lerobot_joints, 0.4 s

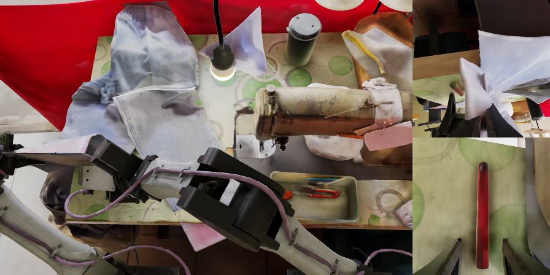R joints 63 139 89 -3 -9 -30, 232 296 18, 13 60 -79, 98 4 20, 33. L joints 55 146 113 -89 29 -24, 273 468 64, 14 -66 -74, 99 2 16, 3. Camera -2 3 859, 39 7 -92, 3 -100 -6
{"right_j1.pos": 63.4, "right_j2.pos": 139.2, "right_j3.pos": 88.6, "right_j4.pos": -2.6, "right_j5.pos": -8.7, "right_j6.pos": -30.3, "right_grip.pos": 37, "left_j1.pos": 55.4, "left_j2.pos": 146.3, "left_j3.pos": 113.2, "left_j4.pos": -89.0, "left_j5.pos": 29.3, "left_j6.pos": -23.8, "left_grip.pos": 4}

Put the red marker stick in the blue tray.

{"right_j1.pos": 63.5, "right_j2.pos": 139.5, "right_j3.pos": 88.5, "right_j4.pos": -1.4, "right_j5.pos": -8.9, "right_j6.pos": -29.6, "right_grip.pos": 37, "left_j1.pos": 55.4, "left_j2.pos": 146.3, "left_j3.pos": 113.2, "left_j4.pos": -89.0, "left_j5.pos": 29.3, "left_j6.pos": -23.8, "left_grip.pos": 0}
